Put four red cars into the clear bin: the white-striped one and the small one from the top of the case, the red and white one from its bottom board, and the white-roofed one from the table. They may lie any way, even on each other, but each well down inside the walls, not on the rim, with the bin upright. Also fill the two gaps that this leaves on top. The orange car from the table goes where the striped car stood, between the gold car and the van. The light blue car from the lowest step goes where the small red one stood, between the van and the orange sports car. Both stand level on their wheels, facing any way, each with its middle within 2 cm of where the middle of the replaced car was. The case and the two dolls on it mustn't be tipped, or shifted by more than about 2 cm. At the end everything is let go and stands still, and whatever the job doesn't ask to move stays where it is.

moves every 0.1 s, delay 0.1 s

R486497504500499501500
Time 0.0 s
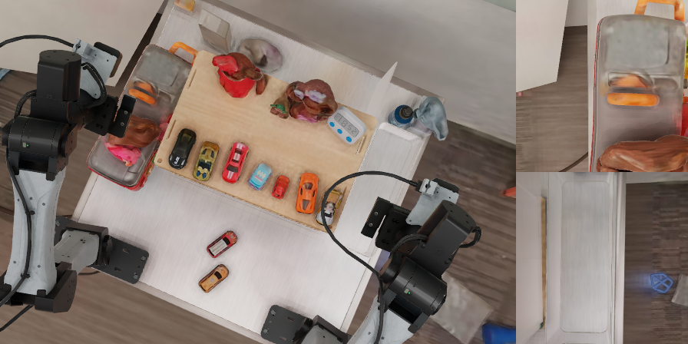C586 R564817252513590541593503463098 L440816303519589542592499461098

R471495508
R462492511500499502500
R461489510501501502500
R462485509503503501500
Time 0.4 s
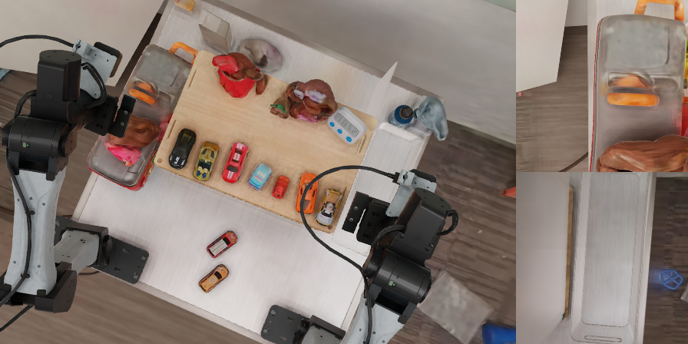C586 R554818255508592539595505469098 L440816303519589542592499461098

R463485510503503501500
R463485508503504501500
R463486509503504501500
R464488509503504501500
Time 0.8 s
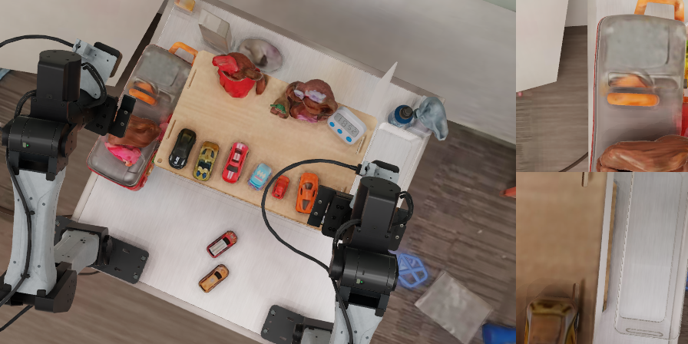C586 R540815258505591540596506473098 L440816303519589542592499461098

R464490509503504502500
R463490508503504502500
R463490508503504502500
R462490508503505502460
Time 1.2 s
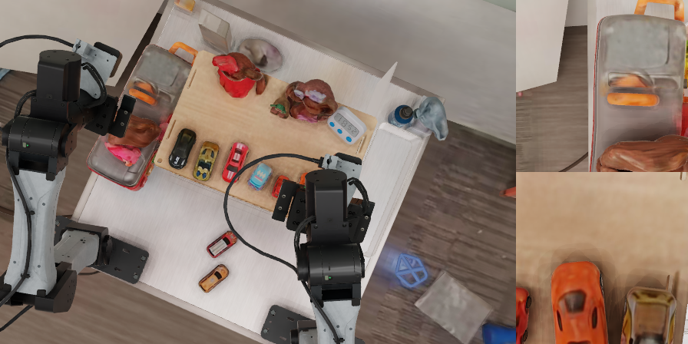C586 R526814261502591541597509476098 L440816303519589542592499461098

R462491508503505501460
R463492507503505501469
R463493507504505501487
R463494506504505502494
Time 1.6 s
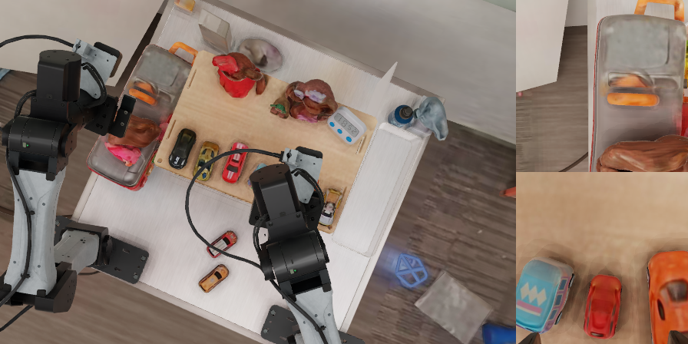C586 R511813263500591541597510477049 L440816303519589542592499461098

R465494506504505502500
R477493505504505501500
R481494505504505501500
R483495504503504501500
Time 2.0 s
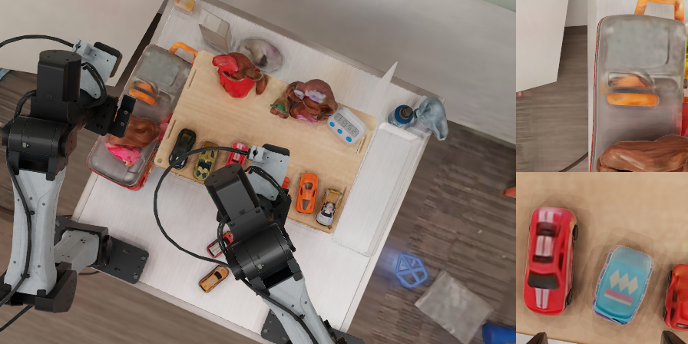C586 R500813264499591542597511477046 L440816303519589542592499461098

R482496503503503501500
R485497503503503500500
R488495503503503500500
R490494503503503500500
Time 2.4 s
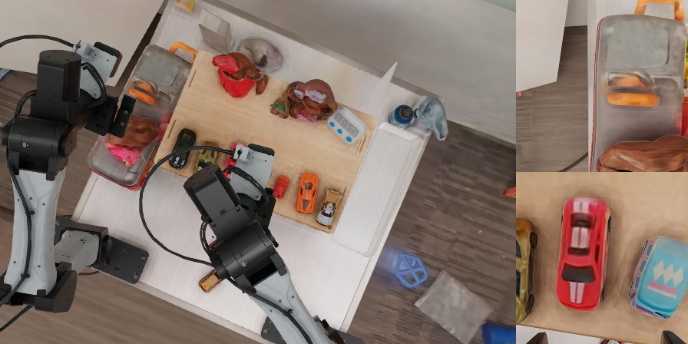C586 R494814264499591541597511476046 L440816303519589542592499461098

R491494503503503500500
R491495502503502500500
R491495503503502500500
R492495503503502500500
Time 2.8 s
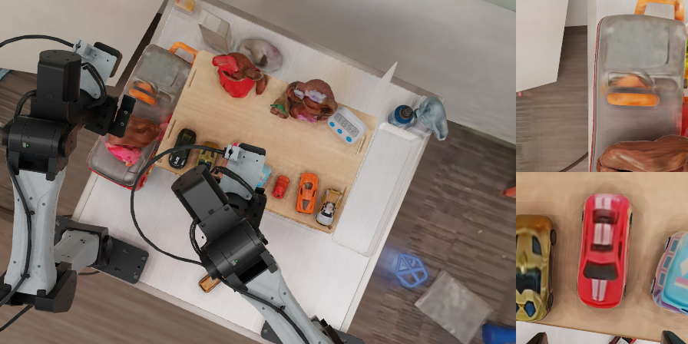C586 R491814264500591542596512476046 L440816303519589542592499461098

R495495503503502500500
R498495502503502500500
R499494502503502500500
R499494502503501500500
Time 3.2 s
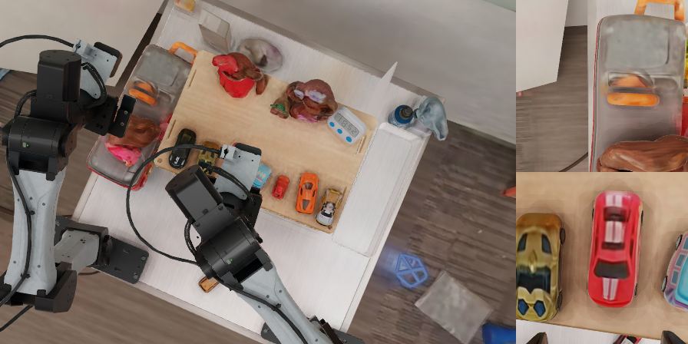C586 R490815264500591542596512475046 L440816303519589542592499461098

R499494502
R499494502
R499494502
R499496501
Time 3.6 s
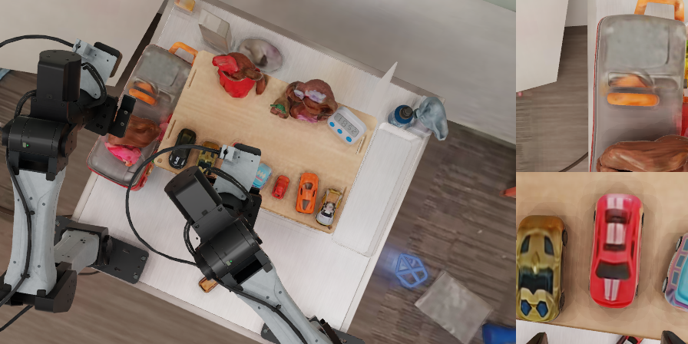C586 R490814265500590543596512475046 L440816303519589542592499461098

hold
hold
hold
hold
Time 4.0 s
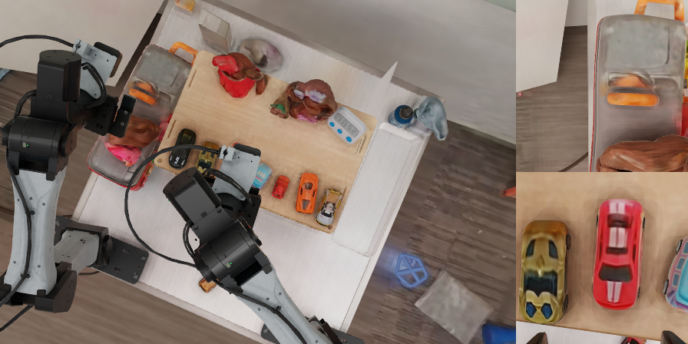C586 R490813265500590544596512475046 L440816303519589542592499461098

hold
R504506509504503498500
R507511518508506495500
R512518524510509492500
R517517521511510490500
R517510514509508492500
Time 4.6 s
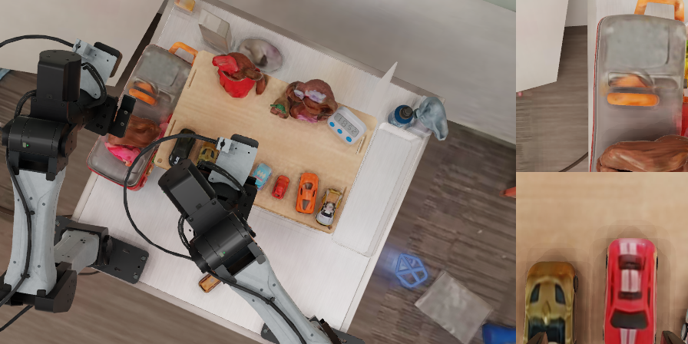C586 R489817272506586551595511471046 L440816303519589542592499461098

R515510504504505493500
R511510499500503495500
R509512497498502496500
R506512497498501497500
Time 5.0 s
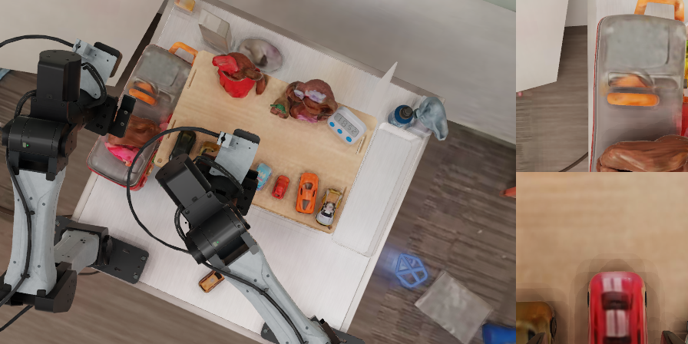C586 R492821275514583554594505467046 L440816303519589542592499461098

R505511498498501497500
R504511498498501498500
R504512499497501498500
R503515499496501497500
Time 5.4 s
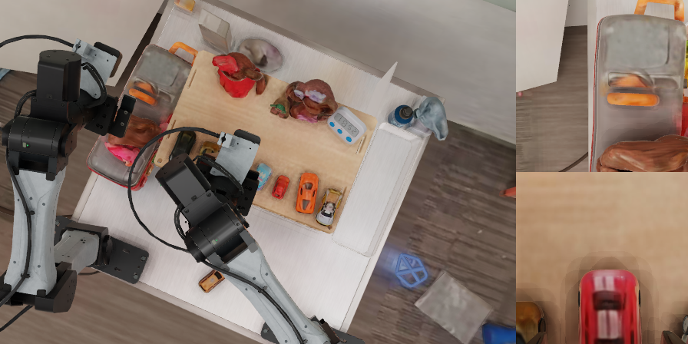C586 R492823274516584553594503466046 L440816303519589542592499461098

R503515499496501497500
R503516499496501497500
R503515498496500497500
R503513498497500497500
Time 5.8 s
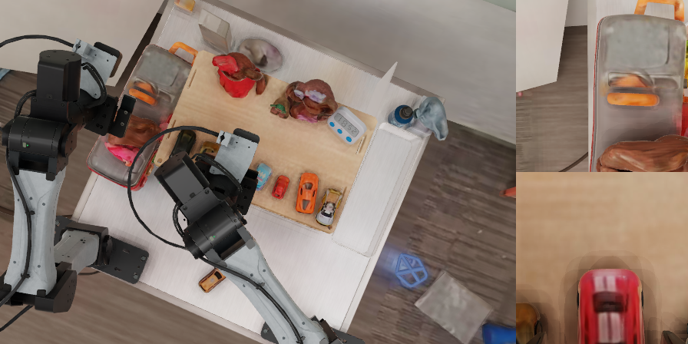C586 R492824274517584551594502466046 L440816303519589542592499461098

R503512499497500498500
R503511499497500498500
R502510499498500498500
R502510499498500498500
R503510499498500498500
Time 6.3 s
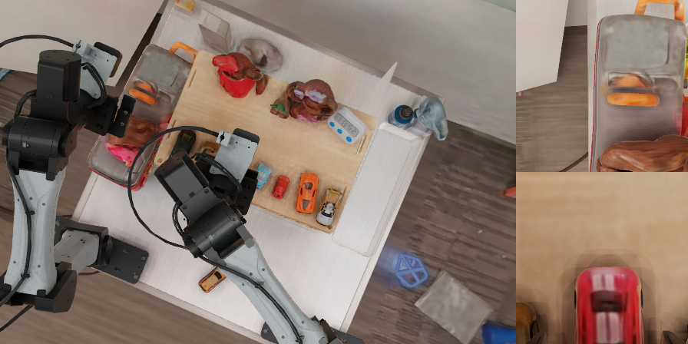C586 R492825274518585550594501466046 L440816303519589542592499461098

R502506499
R502503500
hold
hold
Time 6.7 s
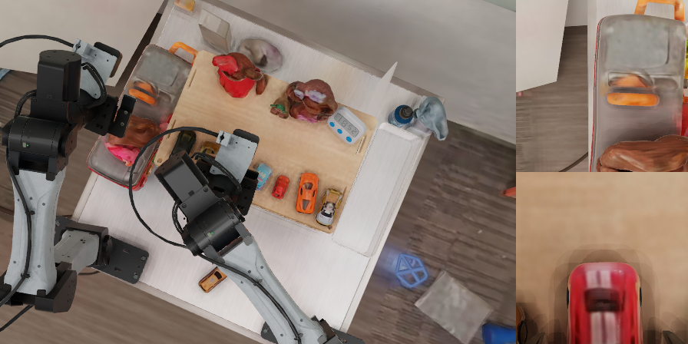C586 R493827274519585549594499466046 L440816303519589542592499461098

hold
hold
hold
R500499500500500500460
R500499500500500500460
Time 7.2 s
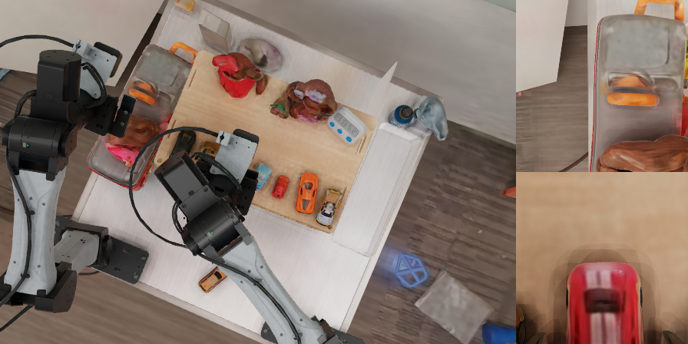C586 R493828274519585549594499466037 L440816303519589542592499461098

R500499500500500500472
R500499500500500500472
R500499500500500500472
hold
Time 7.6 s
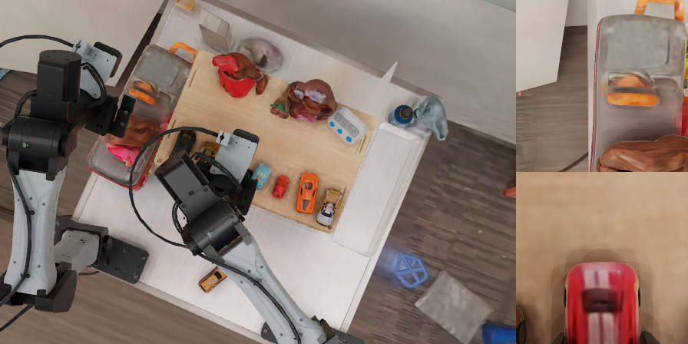C586 R493828274519585549594499466028 L440816303519589542592499461098

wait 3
R500484500504500503490
R500469501508500506490
R509450500511499509490
R519437497511498511490
R532444493508498510490
R537457491506497509490
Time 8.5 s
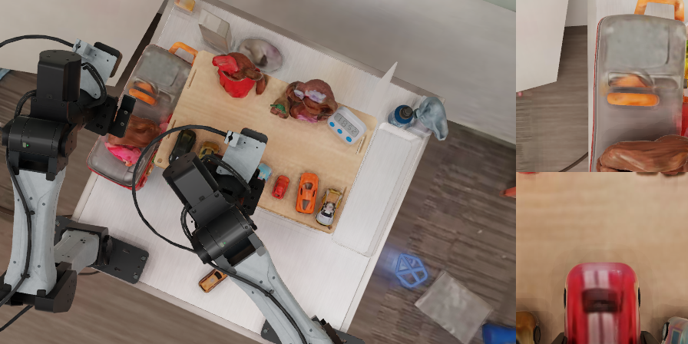C586 R496816275514582555594507465028 L440816303519589542592499461098

R537472489502496507490
R524482491500495505490
R524487491500495504490
R528488491500496504490
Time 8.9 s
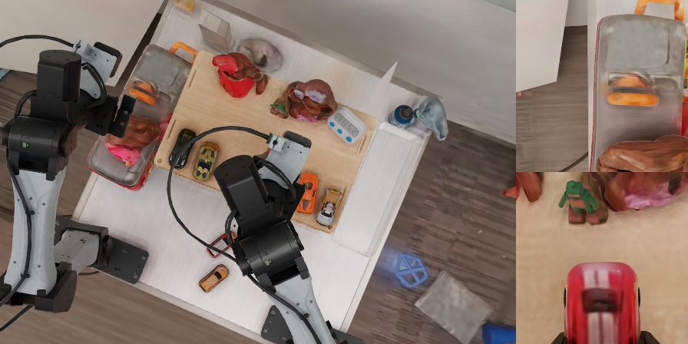C586 R509809274512582557592512464028 L440816303519589542592499461098

R537488488500497504490
R526491488500496504490
R524497489499495504490
R527503490497496503490
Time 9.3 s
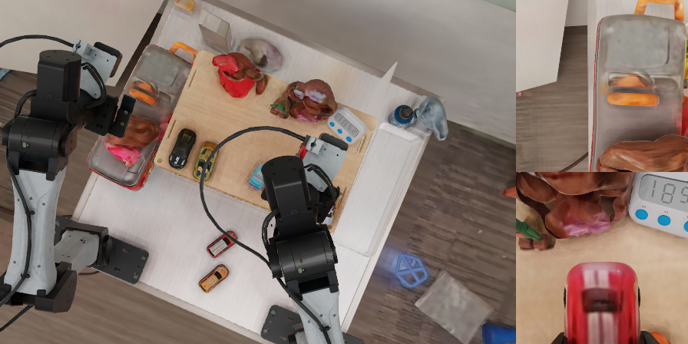C586 R522806273512581557591514461028 L440816303519589542592499461098

R534506491497497503490
R522503492498495503490
R520505494499495504490
R523508496499495504490
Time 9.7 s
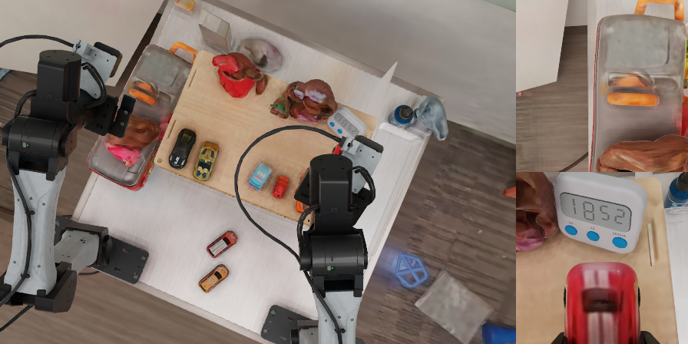C586 R534808271513584553590512458028 L440816303519589542592499461098

R530511497498496504490
R519508498499495504490
R516513500499494504490
R518521502498494505490
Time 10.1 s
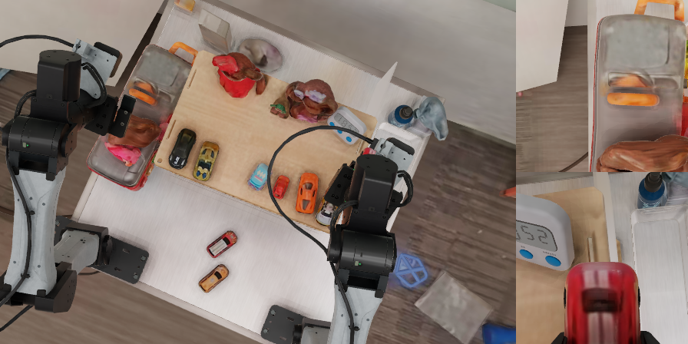C586 R545811270513586550589512456028 L440816303519589542592499461098

R524527501496495505490
R515521502497495505490
R511526503497494506490
R510531502497494506490
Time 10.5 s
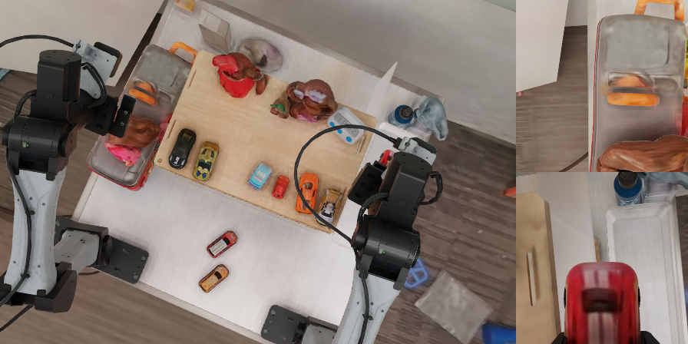C586 R554818270511588546589512455028 L440816303519589542592499461098

R514538501495495507490
R508530501496495506490
R506531502496495506490
R504534501497495506490
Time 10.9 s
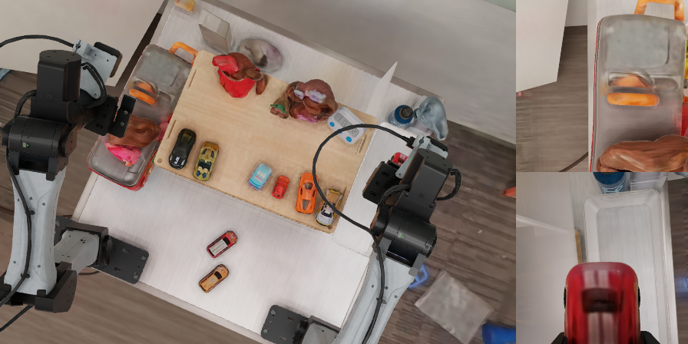C586 R560828270508591541589512455028 L440816303519589542592499461098

R507541500495496507490
R503534500496496507490
R501534501496496506490
R499536502496496505490
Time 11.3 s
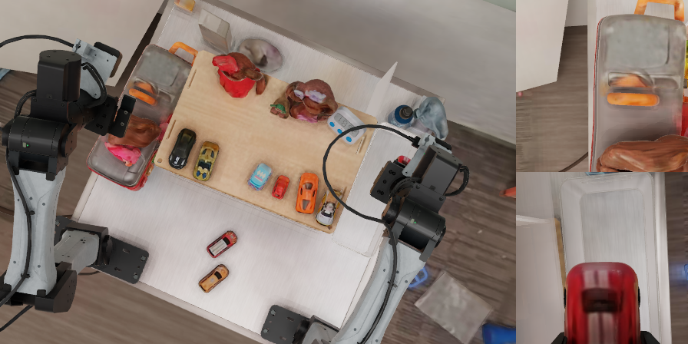C586 R564840269505594535589512456028 L440816303519589542592499461098

R499543501494496506490
R498535500495497506490
R496535501495496504490
R494536504496496503490
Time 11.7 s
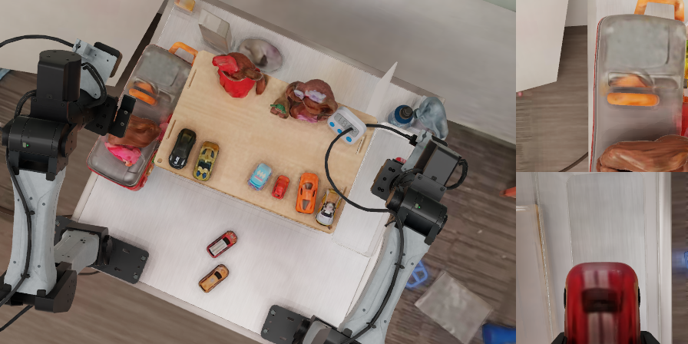C586 R565851270501596529589512457028 L440816303519589542592499461098

R491544504494495503490
R492536501494496502490
R490536502496497502490
R492535504499497501490
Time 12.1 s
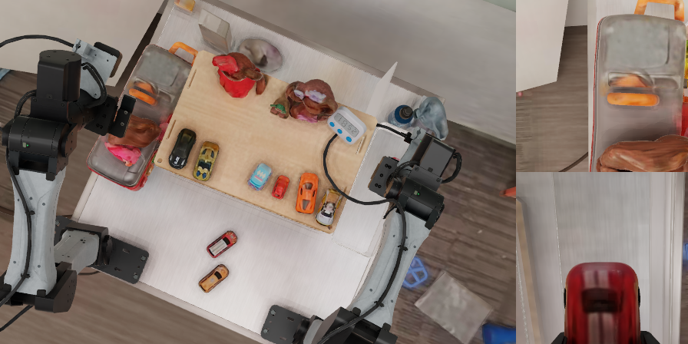C586 R565863271500597524590510458028 L440816303519589542592499461098

R491538503498498502490
R491529500497498503490
R491523500498499503490
R492520502
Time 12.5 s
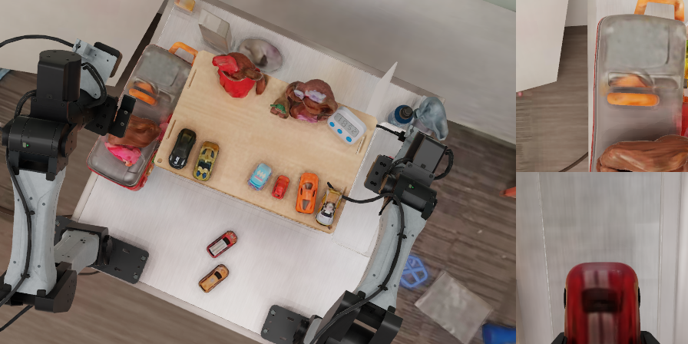C586 R565873272500598522591509459028 L440816303519589542592499461098

R492521501
R491520500
R491517500
R491515501
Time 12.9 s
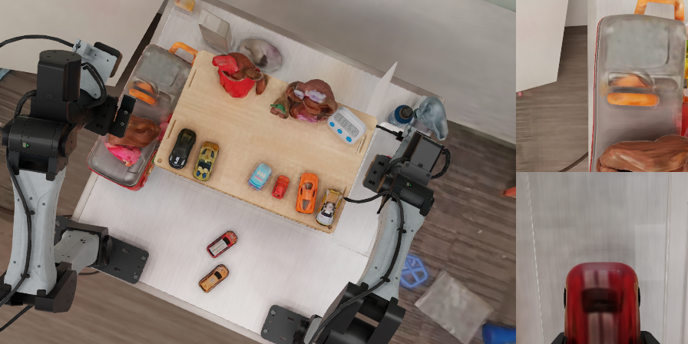C586 R565878272500597522591509459028 L440816303519589542592499461098

R492514501
R492514500
R492514500
R491512500
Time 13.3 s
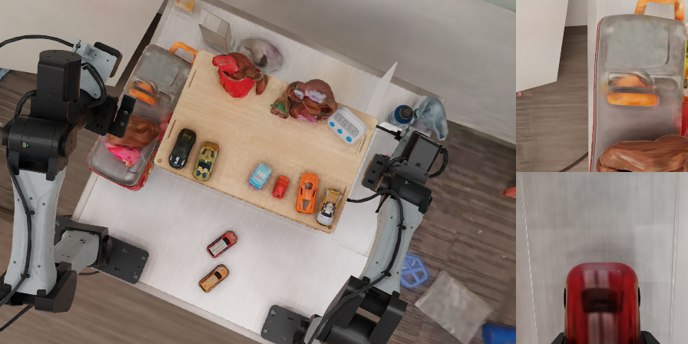C586 R565881273500597522591509459028 L440816303519589542592499461098

R492508500
R492506500
R492505500
R492505500
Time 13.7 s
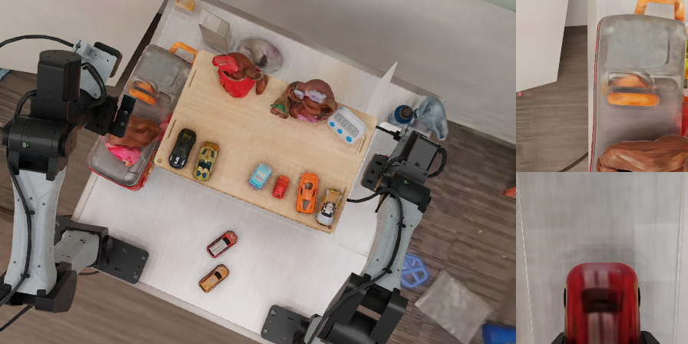C586 R564883273500598522591509460028 L440816303519589542592499461098

R492505500
R493504499
R496502500
R497501501
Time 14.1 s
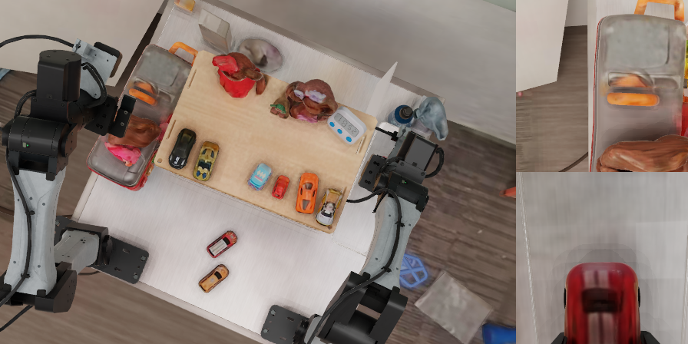C586 R563884272499598521591509459028 L440816303519589542592499461098

R498500501
R498500501
hold
hold
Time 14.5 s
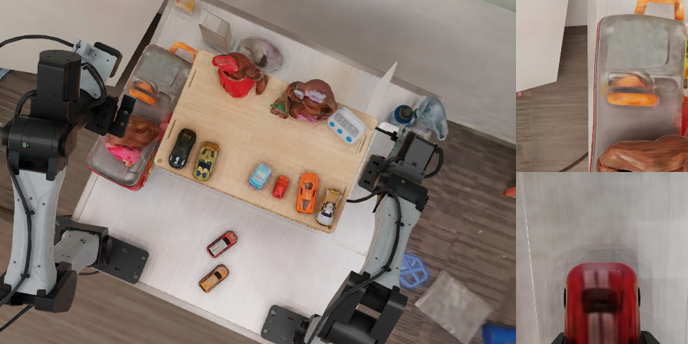C586 R563884273499598521591510459028 L440816303519589542592499461098

R499500500501499500514
R500500500500499500510
R500499500500499500508
hold
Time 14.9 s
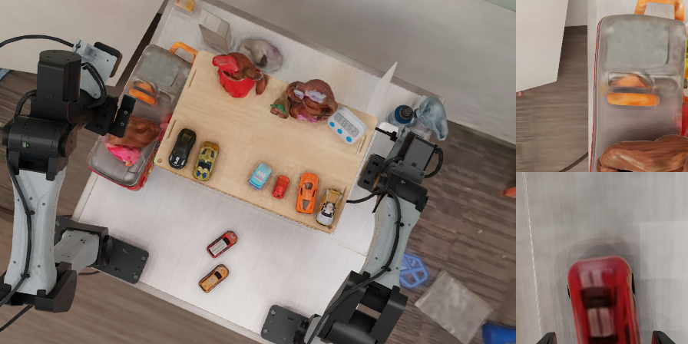C586 R563884273498598522591511459039 L440816303519589542592499461098

hold
hold
hold
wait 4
R501498501
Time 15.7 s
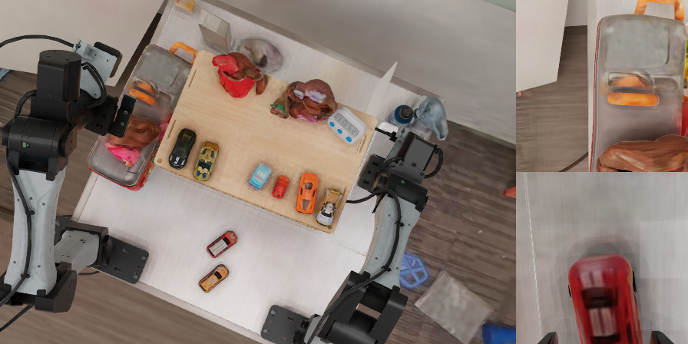C586 R562884273498598522591511460038 L440816303519589542592499461098

R501498501
R501498501
R501499501
R501498501
R501499501
R501499501
R501499501
R501498501
R502478499
R502457496
R506438494505503498500
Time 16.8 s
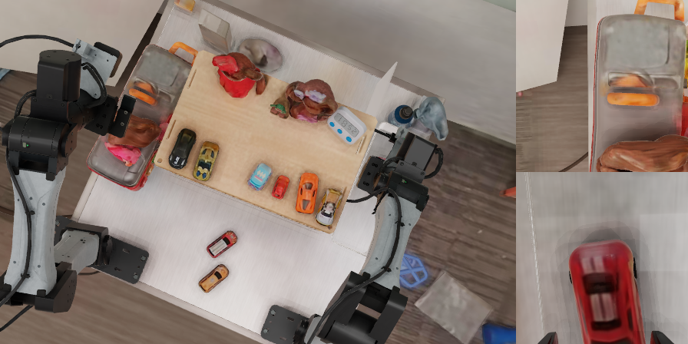C586 R562882271496598518591511460038 L440816303519589542592499461098

R510428494509505497500
R508431481509508497500
R506438470508511497500
R498447459507513497500
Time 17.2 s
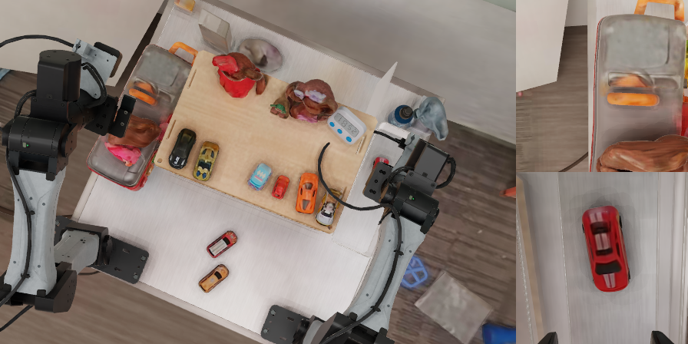C586 R562861266498597522590511457038 L440816303519589542592499461098

R492451454506515497500
R489463457505514497500
R488475460502513498500
R488485461500513498500
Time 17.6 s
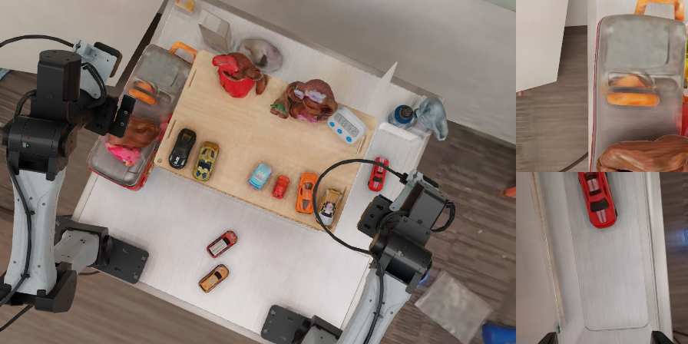C586 R558844252503595530586512450038 L440816303519589542592499461098

R492495470498511499500
R489498471498511499500
R483501468497511499500
R478499463498512499500
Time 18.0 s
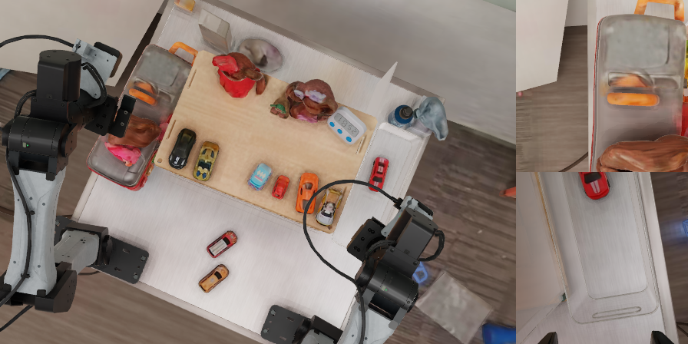C586 R553839243507595530582512443038 L440816303519589542592499461098

R485499473499511499500
R482504477499511500500
R475509477497510501500
R469510472497511502500
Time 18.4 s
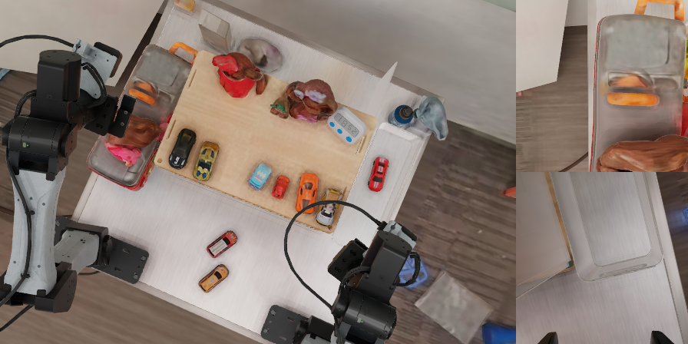C586 R545837234508595531579513440038 L440816303519589542592499461098

R481507479498512500500
R481511485498513501512
R476515487498512502512
R469518485498512504506
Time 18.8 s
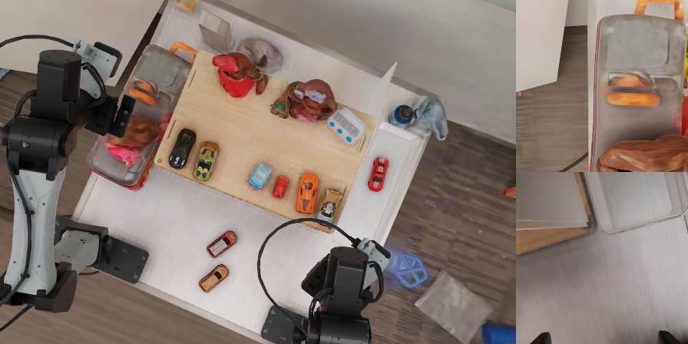C586 R534837229506594532578516440046 L440816303519589542592499461098

R481514488498514503500
R481515491498515502500
R477517491498513502500
R470520491497512502500
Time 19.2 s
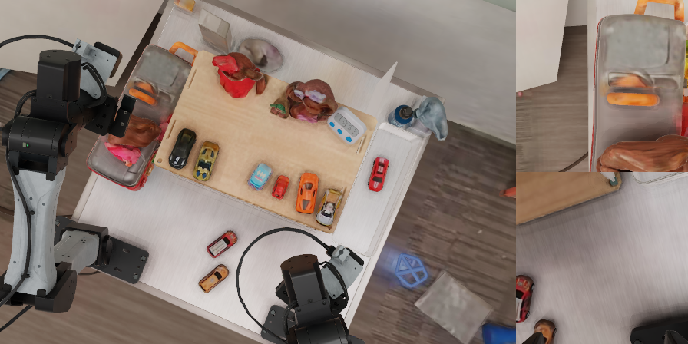C586 R522840225500595531577519439049 L440816303519589542592499461098

R482517495498514501500
R482520500498515500500
R478523503499514500500
R472527503498512499500
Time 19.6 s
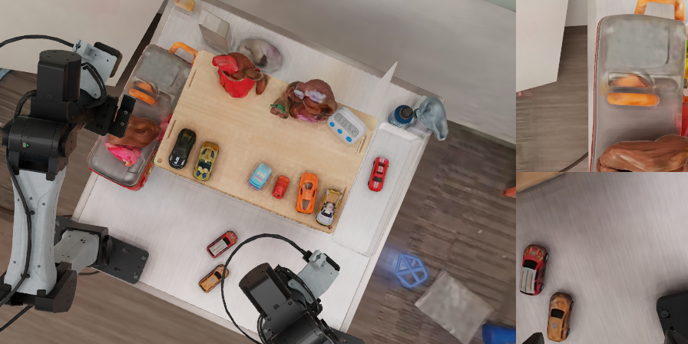C586 R512844223497596528574521437049 L440816303519589542592499461098

R483522503499512498500
R484524505499511498500
R481528508500510498500
R477532509499509497500
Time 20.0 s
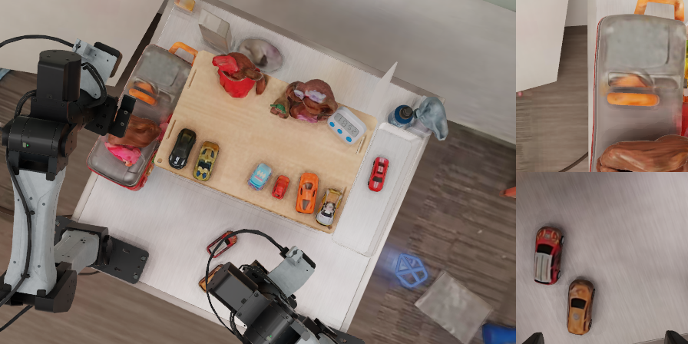C586 R502850224496597525571521432049 L440816303519589542592499461098

R487527506498508496500
R488528507499508496500
R484530508499507497500
R481535509498506496500
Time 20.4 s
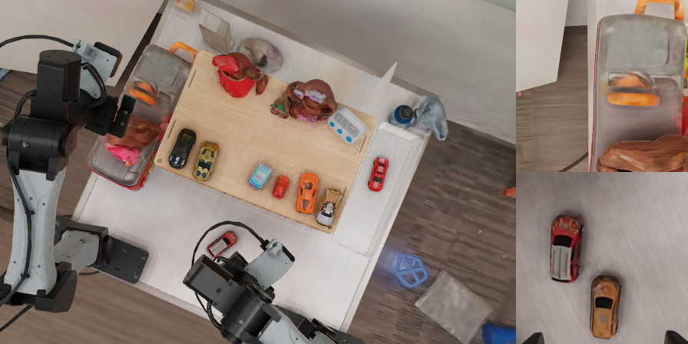C586 R493857227496597523568519429049 L440816303519589542592499461098

R489530505498506496500
R492526503499505497500
R493524503499505497500
R494524502499504497500
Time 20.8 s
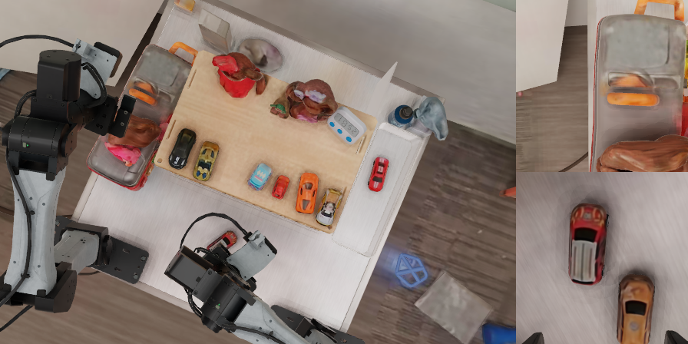C586 R486864230497598522566518427049 L440816303519589542592499461098

R497522501498504497500
R499519500499504497500
R500518500499503497500
R500517499499503497500
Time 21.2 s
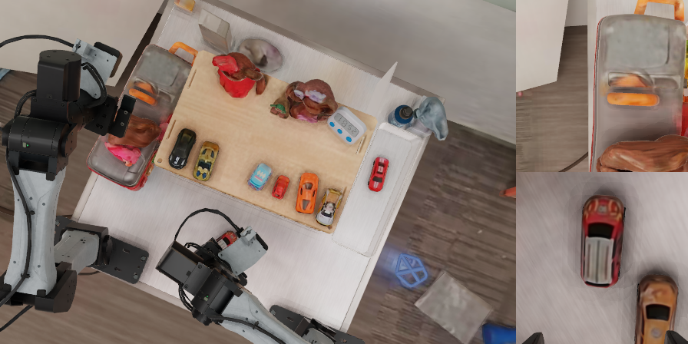C586 R483869232497598521565518426049 L440816303519589542592499461098

R501516499499503497500
R501516498499503497500
R501516499499503497500
R503514498499503497500
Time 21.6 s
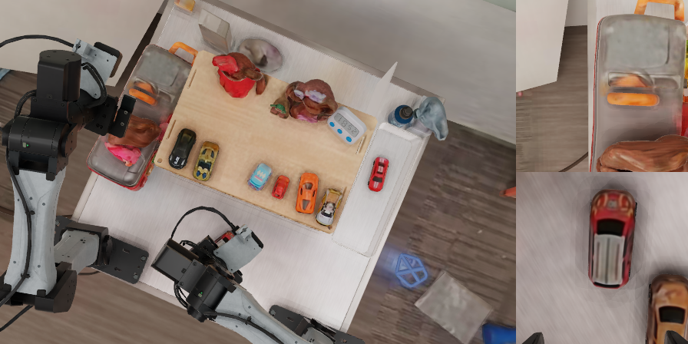C586 R481871232498598521564518425049 L440816303519589542592499461098

R505512497499503497500
R505510497499502497500
R505510497499502497500
R505510497499502497500
